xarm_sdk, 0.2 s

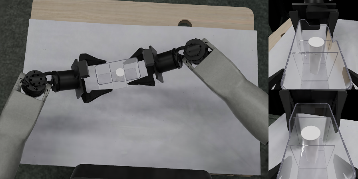R 482 38 136, -24 92 -32, 97 25 0, 62. L 465 110 143, 24 -91 -34, -97 -25 -1, 89. Camera 147 9 1272, 24 1 -97, 4 -100 0
right.set_servo_cartesian([482.3, 38.3, 135.6, 179.1, -71.3, 105.6])
right.set_gripper_position(587)
left.set_servo_cartesian([465.5, 110.3, 143.4, -178.3, -70.2, -77.3])
left.set_gripper_position(838)

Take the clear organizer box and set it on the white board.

right.set_servo_cartesian([482.1, 38.6, 137.9, 177.9, -71.6, 106.9])
right.set_gripper_position(521)
left.set_servo_cartesian([462.1, 122.8, 142.0, -180.2, -69.9, -75.4])
left.set_gripper_position(847)
